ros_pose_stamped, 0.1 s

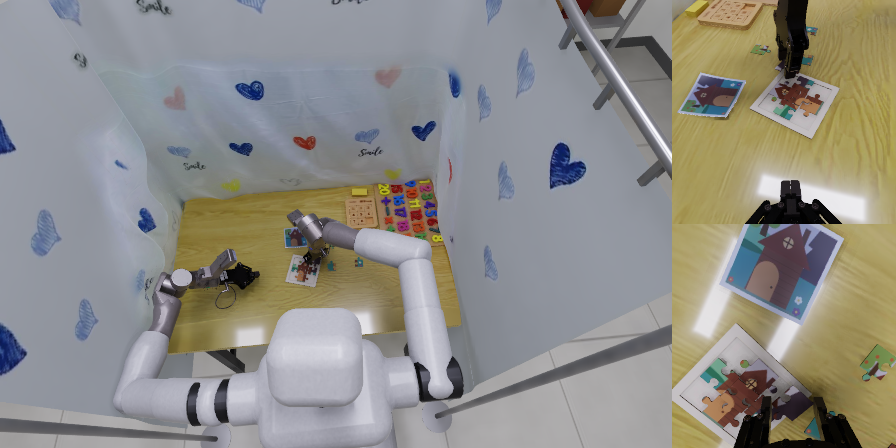R 486 11 34, 9 4 -99, 47 -88 1, 40. L 433 215 64, 22 -81 -54, -97 -26 -1, 0. Camera -107 -37 1302, 50 -3 -87, -9 -100 -2
right_pose: {position: {x: 0.4856, y: 0.0106, z: 0.0339}, orientation: {x: -0.969, y: -0.241, z: -0.050, w: 0.009}}
right_gripper: {position: 0.0402}
left_pose: {position: {x: 0.4330, y: 0.2152, z: 0.0641}, orientation: {x: 0.696, y: -0.535, z: 0.381, w: 0.288}}
left_gripper: {position: 0.0000}

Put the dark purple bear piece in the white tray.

right_pose: {position: {x: 0.4797, y: 0.0214, z: 0.0274}, orientation: {x: -0.969, y: -0.243, z: -0.050, w: 0.011}}
right_gripper: {position: 0.0341}
left_pose: {position: {x: 0.4330, y: 0.2150, z: 0.0639}, orientation: {x: 0.697, y: -0.535, z: 0.381, w: 0.288}}
